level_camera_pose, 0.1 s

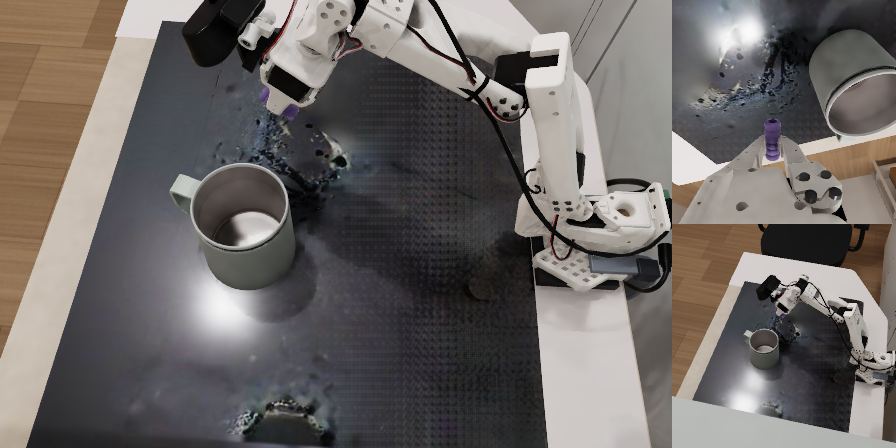R -54 398 319, -38 92 11, -41 -6 -91, 6. Camera 526, 0 89 45, 100 0 0
R486600330462592511459494409006

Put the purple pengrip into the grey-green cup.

R483599321459591508471495404002
